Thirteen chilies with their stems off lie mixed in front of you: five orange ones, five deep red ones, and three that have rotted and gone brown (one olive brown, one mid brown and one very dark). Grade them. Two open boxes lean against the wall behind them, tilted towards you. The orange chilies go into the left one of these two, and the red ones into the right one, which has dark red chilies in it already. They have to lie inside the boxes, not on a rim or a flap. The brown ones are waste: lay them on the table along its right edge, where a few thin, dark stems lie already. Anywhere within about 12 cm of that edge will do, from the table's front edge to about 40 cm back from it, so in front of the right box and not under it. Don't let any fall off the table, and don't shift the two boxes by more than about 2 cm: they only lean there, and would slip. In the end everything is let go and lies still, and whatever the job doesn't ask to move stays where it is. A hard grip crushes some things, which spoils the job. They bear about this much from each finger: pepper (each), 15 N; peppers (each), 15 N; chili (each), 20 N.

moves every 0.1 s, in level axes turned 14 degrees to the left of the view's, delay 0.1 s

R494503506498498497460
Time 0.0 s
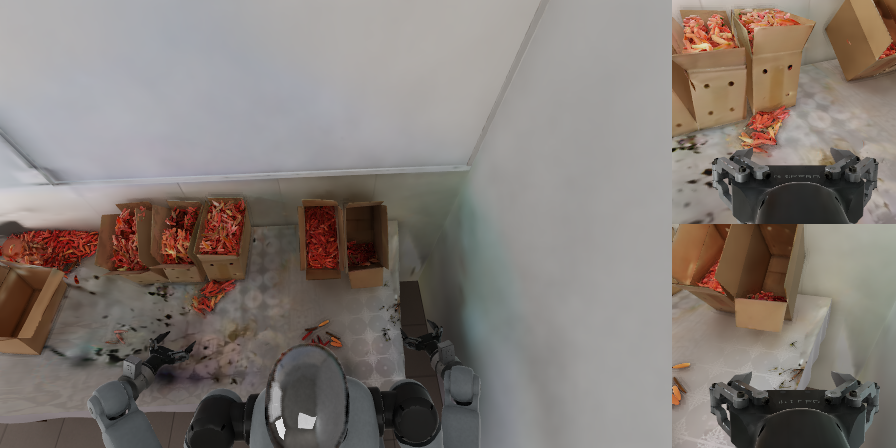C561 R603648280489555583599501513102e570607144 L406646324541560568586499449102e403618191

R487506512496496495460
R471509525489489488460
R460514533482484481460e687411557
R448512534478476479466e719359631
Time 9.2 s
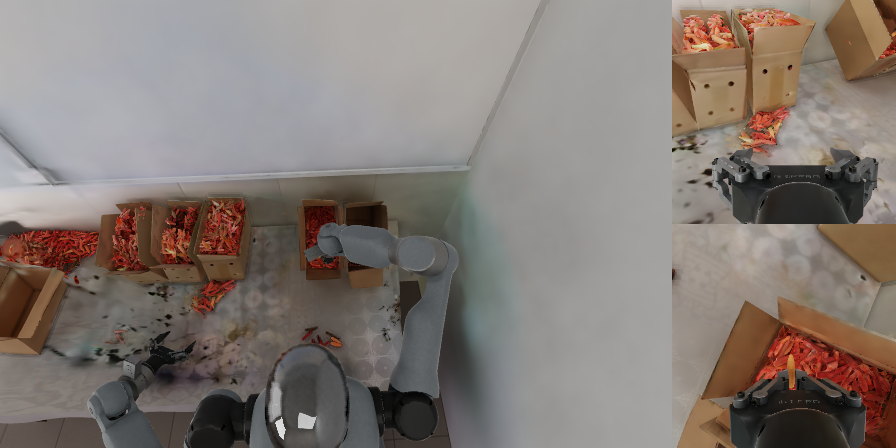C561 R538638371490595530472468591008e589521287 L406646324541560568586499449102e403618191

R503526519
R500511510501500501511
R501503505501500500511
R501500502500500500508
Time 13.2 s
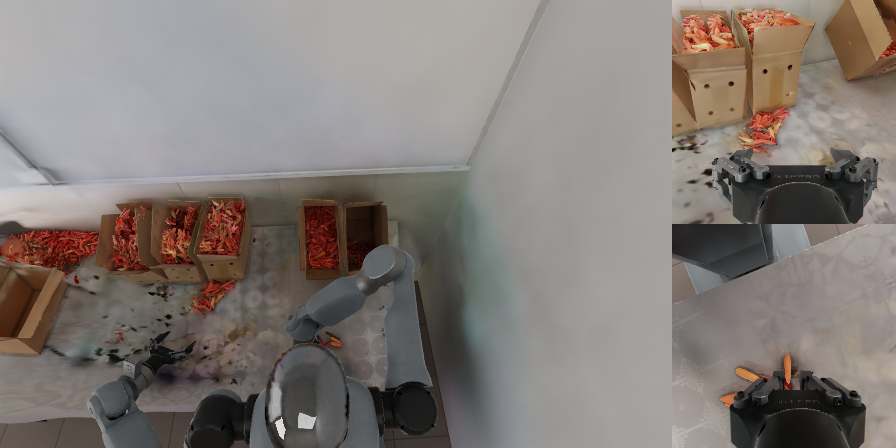C561 R504676297502600495413504549018e573550300 L406646324541560568586499449102e403618191

R501528497e505534501
R500521496
R500513499
R500506501501500500489
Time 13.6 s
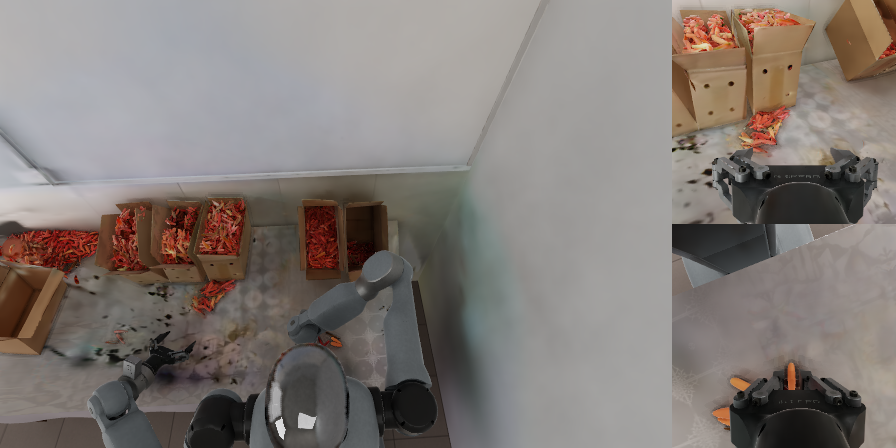C561 R504686296502600495413505548018e574559301 L406646324541560568586499449102e403618191

R499502499500500500489e503506499
R499500498500499500493e503505499
hold
hold
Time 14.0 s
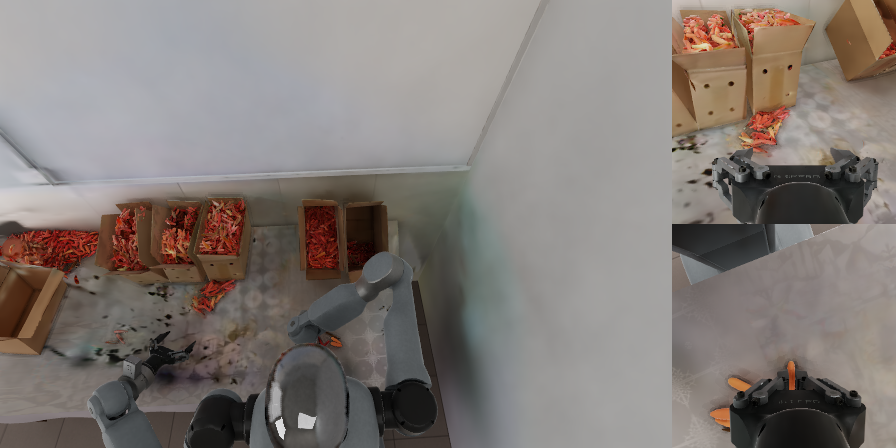C561 R504687297503600495412505548008e574561301 L406646324541560568586499449102e403618191

hold
R500493502
R501485505
R504467516500503500500
R507454523501506501500e525476493
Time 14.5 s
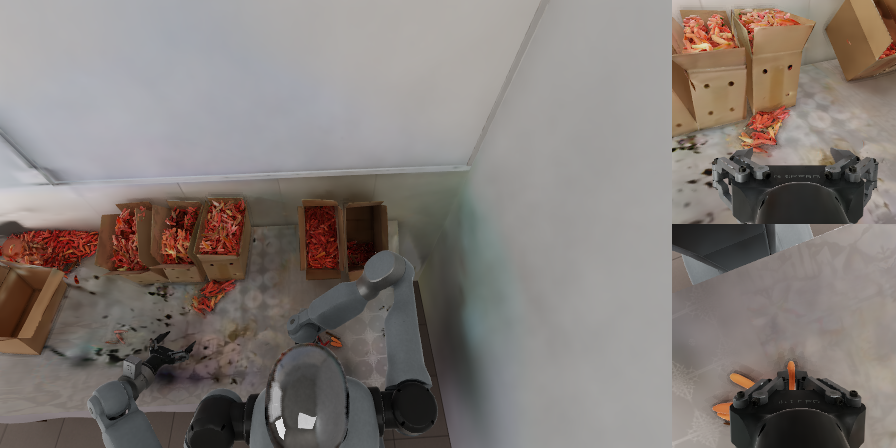C561 R505682298503600494413505549008e576558300 L406646324541560568586499449102e403618191

R506457526503507501500e526481491
R505467520503507501500
R502483510501503501500
R501494504
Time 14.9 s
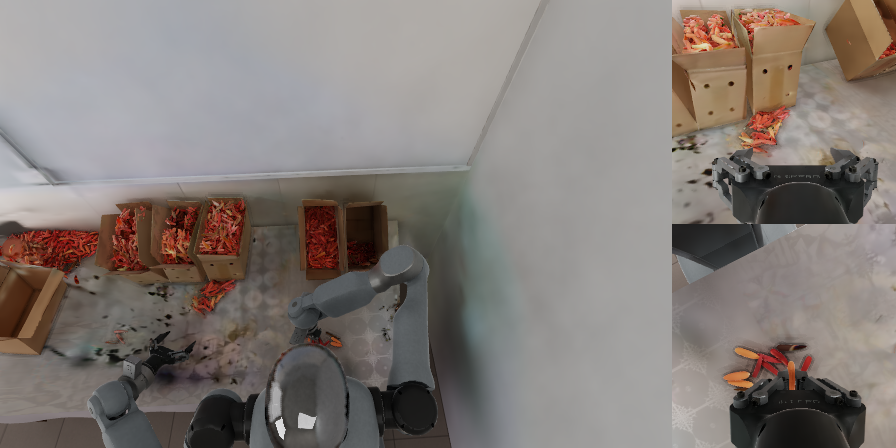C561 R507667306501600497417503556008e584551298 L406646324541560568586499449102e403618191

hold
hold
hold
R502490506501503500500
R505481512502506500500
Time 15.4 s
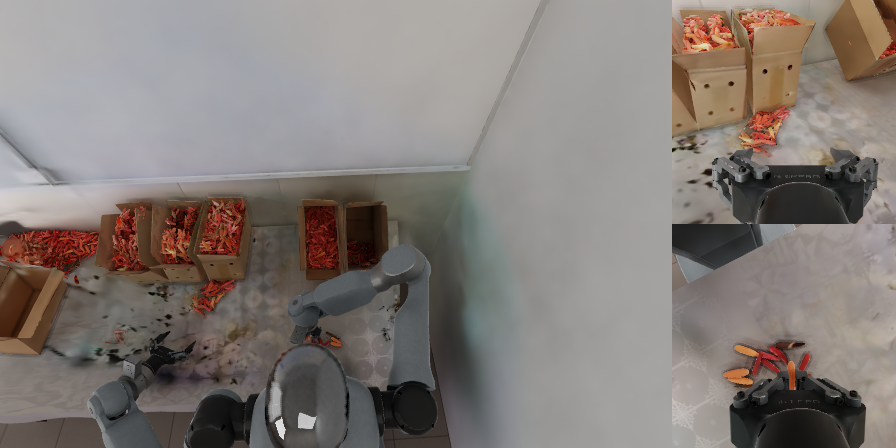C561 R508666306501600497418503557008e585549297 L406646324541560568586499449102e403618191

R509464527505511502500
R513452536507516503500
R516447545508518503500
R517450545508518504500
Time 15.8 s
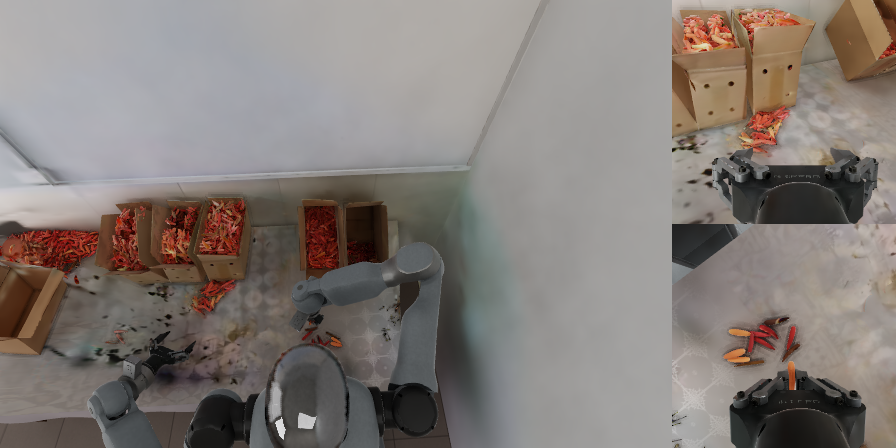C561 R513651317499600503430497571008e593542293 L406646324541560568586499449102e403618191

R519454551509518505500
R521458554509518505500
R523466558508516505500
R523473561508514505500
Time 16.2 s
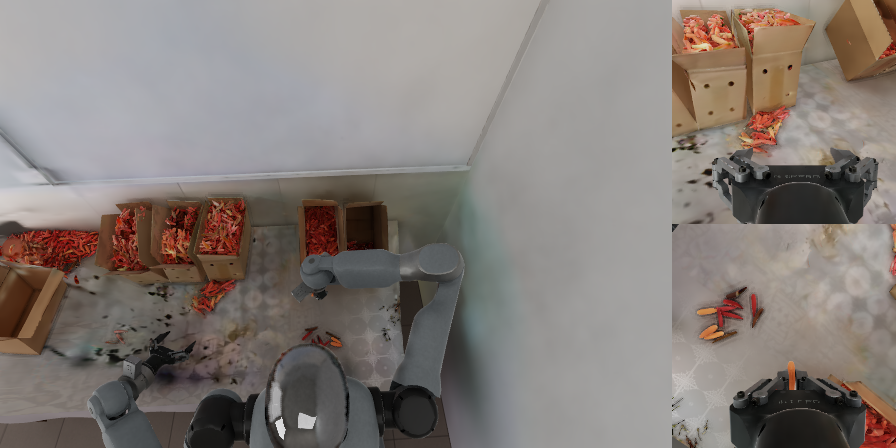C561 R522633336495599516450484585008e601536286 L406646324541560568586499449102e403618191

R523488565508510505500e503494496
R522499567508506504500e496497502
R524515565506504501500
R520527562505502501500
